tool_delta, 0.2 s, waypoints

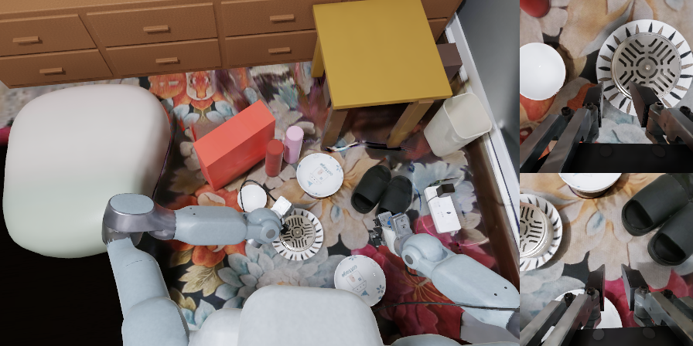R 383 1279 290, -15 91 40, 93 0 36, 20. L 80 1308 328, 22 94 28, 77 1 -63, 29. Camera 1453, 1 93 36, 100 -1 0

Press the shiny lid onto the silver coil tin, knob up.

done
